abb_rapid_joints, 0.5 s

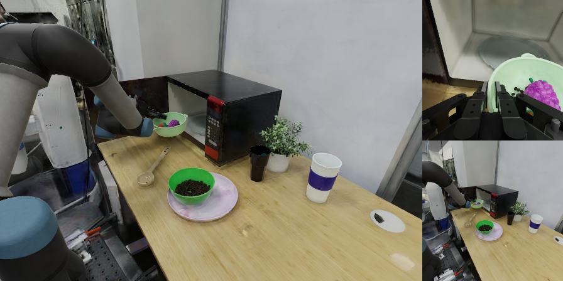R joints -141 -46 100 -195 -126 18, 589 458 135, 86 -6 -50, -1 -99 10, 10. Camera 60 -475 589, 59 65 -49, 74 -67 1
MoveAbsJ [-141.3,-46.5,99.7,-195.0,-126.1,18.1], vmax, fine, tool0;
g_MoveTo 9.7;

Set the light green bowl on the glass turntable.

MoveAbsJ [-146.2,-40.5,88.9,-192.9,-122.4,14.2], vmax, fine, tool0;
g_MoveTo 0.0;
